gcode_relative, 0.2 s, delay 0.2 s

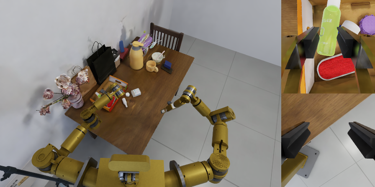R 496 -245 135, 25 18 -95, 42 -91 -6, 64. L 632 324 97, 25 43 -87, 86 -51 0, 30. Camera -124 -40 1334, 55 1 -83, 3 -100 1

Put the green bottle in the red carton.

T1 G91 G1 X0.0 Y0.0 Z0.0 A0.0 B0.0 C0.0 S64.3
T2 G91 G1 X1.0 Y-0.1 Z-9.8 A0.0 B0.0 C0.0 S19.8
